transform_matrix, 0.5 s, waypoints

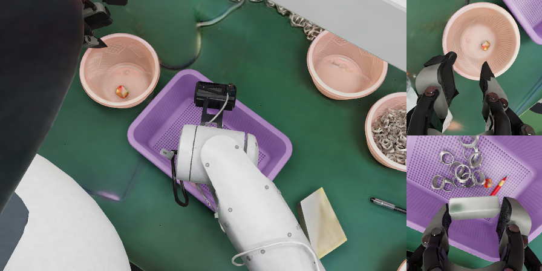R 341 -33 80, 24 16 -96, 54 -84 -1, 63. L 359 250 181, 30 -29 -91, -70 -71 -1, 27. Camera 128 -173 949, 25 20 -95, 63 -78 0
right matrix: 0.808 0.538 0.240 0.341 0.513 -0.843 0.161 -0.033 0.289 -0.007 -0.957 0.080; gripper: 0.063
left matrix: 0.642 -0.703 0.304 0.359 -0.639 -0.711 -0.294 0.250 0.423 -0.006 -0.906 0.181; gripper: 0.027

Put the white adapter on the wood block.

right matrix: 0.776 0.611 0.156 0.344 0.602 -0.791 0.107 -0.069 0.190 0.011 -0.982 0.110; gripper: 0.046
left matrix: 0.643 -0.703 0.304 0.360 -0.639 -0.711 -0.294 0.250 0.422 -0.005 -0.906 0.180; gripper: 0.026
